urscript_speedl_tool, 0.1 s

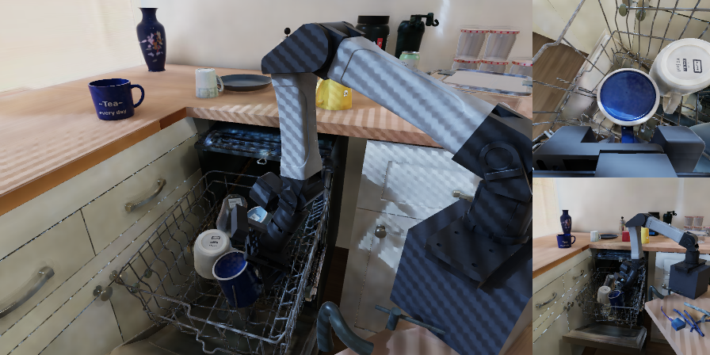R 8 541 522, -48 87 -8, -10 4 99, 33. Camera 261, 0 47 88, 100 0 0

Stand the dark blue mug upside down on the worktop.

speedl(in_tool([0.000, 0.000, 0.000, 0.00, 0.00, 0.00]), a=5)
rq_move(141)
